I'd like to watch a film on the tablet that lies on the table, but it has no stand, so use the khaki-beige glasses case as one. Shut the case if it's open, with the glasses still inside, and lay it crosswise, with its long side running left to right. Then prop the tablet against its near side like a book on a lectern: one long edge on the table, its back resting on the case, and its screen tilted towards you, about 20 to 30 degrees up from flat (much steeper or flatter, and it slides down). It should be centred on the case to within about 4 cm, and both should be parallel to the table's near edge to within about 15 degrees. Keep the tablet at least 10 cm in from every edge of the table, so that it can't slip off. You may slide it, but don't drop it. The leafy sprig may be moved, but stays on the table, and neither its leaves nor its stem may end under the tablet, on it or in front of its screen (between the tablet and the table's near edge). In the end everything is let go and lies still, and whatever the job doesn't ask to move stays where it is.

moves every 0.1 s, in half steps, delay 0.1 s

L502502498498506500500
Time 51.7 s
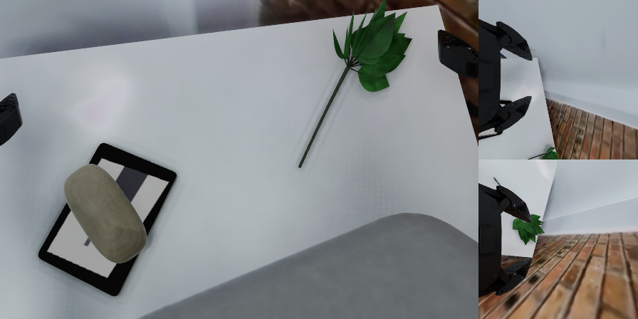C573 R574661349468556576592498540093e576658233 L413665328515557581599497484093e433658213

L506504494498510502500
L509510487496522504500
L517516481494534504500
L514522473490542507500
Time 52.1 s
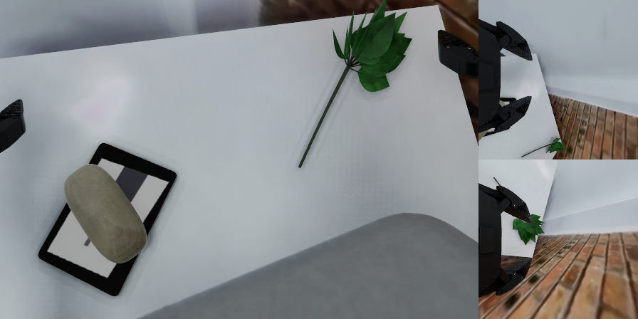C573 R574661349468556576592498540093e576658233 L416666326526559576595498469093e427657211

L520526469487550509500
L520528467487552509500
L520528467487552509500
L522528467489554511500
